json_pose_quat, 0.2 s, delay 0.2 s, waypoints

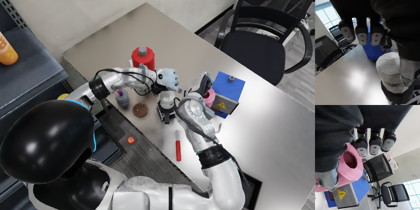R 334 -246 243, 18 -49 -85, -95 -30 -3, 64, tips 4 -65 140, 1 -151 136, 15 -88 86, 26 -92 78, 38 -100 70. L 362 -112 164, 2 2 -100, 46 -89 -1, 70, tips -3 62 132, -4 155 130, 11 95 81, 26 99 78, 41 102 69. Camera 1 -184 781, 43 13 -89, 28 -96 0
{"right": {"position": [0.334, -0.246, 0.243], "rotation": [0.149, 0.774, -0.572, 0.227], "gripper": 0.064, "thumb": [0.004, -0.065, 0.140], "index": [0.001, -0.151, 0.136], "middle": [0.015, -0.088, 0.086], "ring": [0.026, -0.092, 0.078], "little": [0.038, -0.100, 0.070]}, "left": {"position": [0.362, -0.112, 0.164], "rotation": [0.008, -0.971, -0.239, -0.013], "gripper": 0.070, "thumb": [-0.003, 0.062, 0.132], "index": [-0.004, 0.155, 0.130], "middle": [0.011, 0.095, 0.081], "ring": [0.026, 0.099, 0.078], "little": [0.041, 0.102, 0.069]}}

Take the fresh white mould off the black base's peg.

{"right": {"rotation": [0.150, 0.777, -0.567, 0.227], "gripper": 0.044, "thumb": [0.003, -0.064, 0.140]}, "left": {"position": [0.363, -0.113, 0.160], "rotation": [0.003, -0.970, -0.241, -0.002], "gripper": 0.073}}
